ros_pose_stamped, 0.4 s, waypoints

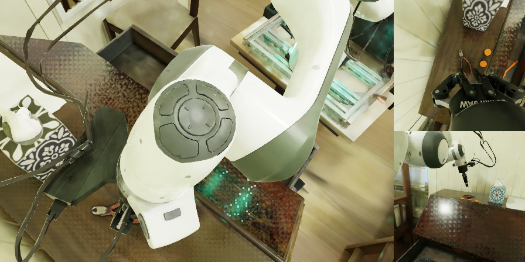R 777 87 353, 25 -25 -94, -87 -49 -10, 36. Camera 767 258 885, -29 -33 -90, -76 65 0
pose: {position: {x: 0.7769, y: 0.0872, z: 0.3527}, orientation: {x: 0.844, y: -0.505, z: 0.173, w: 0.043}}
gripper: {position: 0.0360}

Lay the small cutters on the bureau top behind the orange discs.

pose: {position: {x: 0.7525, y: 0.0823, z: 0.3592}, orientation: {x: 0.846, y: -0.507, z: 0.162, w: 0.043}}
gripper: {position: 0.0364}
